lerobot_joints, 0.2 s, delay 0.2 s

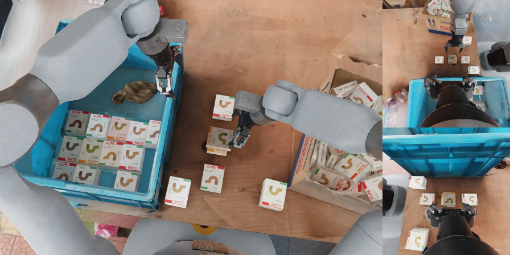R joints -120 -66 64 100 83 -20 -31, 461 -51 138, 2 34 -94, 100 -7 0, 99. L joints 107 64 -68 -79 -68 20 72, 518 118 328, -2 -26 -97, -100 7 1, 101. Camera 82 34 1177, 34 4 -94, 11 -99 0
{"right_j1.pos": -120.4, "right_j2.pos": -65.9, "right_j3.pos": 63.9, "right_j4.pos": 99.7, "right_j5.pos": 83.2, "right_j6.pos": -20.2, "right_j7.pos": -30.9, "right_grip.pos": 97, "left_j1.pos": 106.7, "left_j2.pos": 64.4, "left_j3.pos": -67.7, "left_j4.pos": -79.1, "left_j5.pos": -68.3, "left_j6.pos": 19.5, "left_j7.pos": 71.5, "left_grip.pos": 99}

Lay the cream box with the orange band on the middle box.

{"right_j1.pos": -117.2, "right_j2.pos": -64.4, "right_j3.pos": 63.4, "right_j4.pos": 100.4, "right_j5.pos": 82.7, "right_j6.pos": -20.8, "right_j7.pos": -33.5, "right_grip.pos": 97, "left_j1.pos": 106.7, "left_j2.pos": 64.4, "left_j3.pos": -67.7, "left_j4.pos": -79.1, "left_j5.pos": -68.3, "left_j6.pos": 19.5, "left_j7.pos": 71.5, "left_grip.pos": 100}
